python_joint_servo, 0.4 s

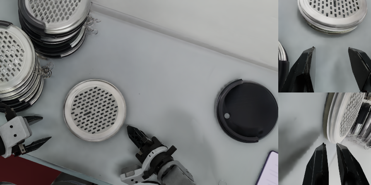R joints -19 -36 47 -10 -74 -19 11, 212 25 32, 36 80 -49, 2 52 86, 13. L joints 57 65 6 -18 -35 -19 -20, 125 211 43, 63 -50 -59, -61 -79 1, 44. Camera 147 -23 991, 16 8 -98, 43 -90 0
right.servo_j([-0.329, -0.624, 0.812, -0.169, -1.295, -0.335, 0.191])
right.gripper.move(0.013)
left.servo_j([0.995, 1.131, 0.106, -0.322, -0.611, -0.331, -0.343])
left.gripper.move(0.044)

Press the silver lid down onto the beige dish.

right.servo_j([-0.332, -0.538, 0.725, -0.494, -1.037, -0.119, 0.846])
right.gripper.move(0.012)
